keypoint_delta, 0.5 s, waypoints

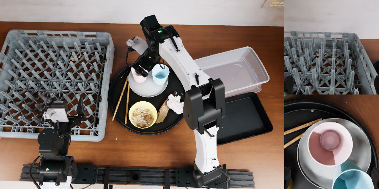R 6 759 469, -26 95 19, 58 -1 82, 94. L -277 725 297, 0 8 100, 100 -1 1, 94. Camera 912, -1 92 40, 100 1 0

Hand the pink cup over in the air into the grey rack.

R485514514502498490491502497 L500500500
